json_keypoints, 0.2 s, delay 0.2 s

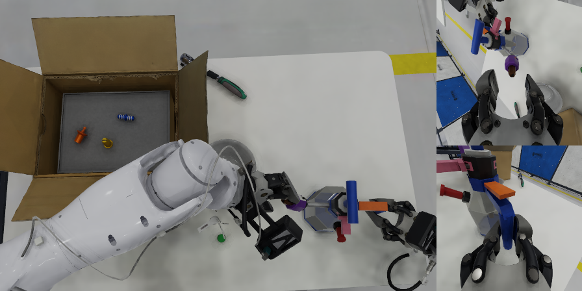R 366 -321 97, 60 79 -10, 80 -60 6, 17. L 381 -108 217, -12 -68 -72, -43 69 -58, 54. Camera 302 16 970, 24 -2 -97, -6 -100 0
{"right": {"points": [293.9, -416.5, 109.3, 351.0, -310.1, 95.7, 380.9, -332.5, 98.1]}, "left": {"points": [394.6, -26.6, 304.3, 364.7, -82.4, 195.8, 396.6, -133.8, 238.9]}}

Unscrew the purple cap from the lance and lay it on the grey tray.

{"right": {"points": [293.9, -416.5, 109.4, 357.9, -315.4, 96.3, 373.9, -327.3, 97.6]}, "left": {"points": [395.1, -33.8, 295.3, 364.9, -88.8, 186.4, 397.2, -140.9, 229.6]}}
